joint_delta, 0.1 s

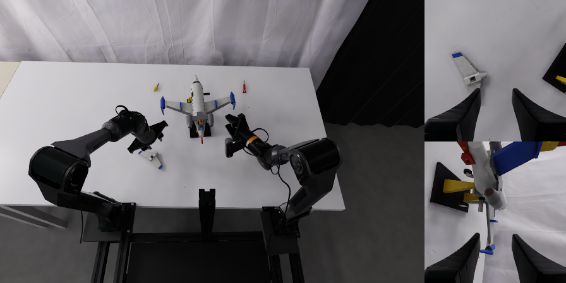R joints 16 95 -21 -15 -56 -80, 330 -101 154, 79 57 -23, 22 9 97, 43. L joints -25 84 -45 -2 41 -61, 263 184 104, 23 -10 -97, 61 -76 22, 42. Camera -191 -29 918, 49 -1 -87, 2 -100 2

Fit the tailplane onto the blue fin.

R500500500500500500501 L529545501504515417501
